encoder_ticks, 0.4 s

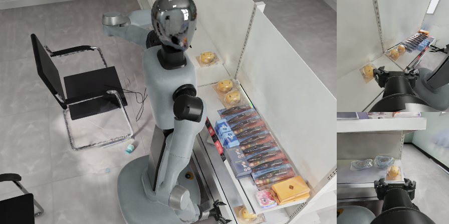R joints -99 49 -2 66 48 36 5, 203 -410 -198, 81 -2 -58, -5 -100 -4, 89. L joints 150 -39 -99 -98 -42 2 67, 260 503 212, 53 -52 -67, -70 -72 -1, 102. Camera -308 -945 1432, 19 62 -76, 96 -29 0
921,2607,2029,2795,2596,2455,2108,89,3753,1603,925,935,1569,2068,2810,102

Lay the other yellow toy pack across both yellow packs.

937,2636,2053,2749,2582,2454,2078,89,3753,1603,925,935,1569,2068,2810,102
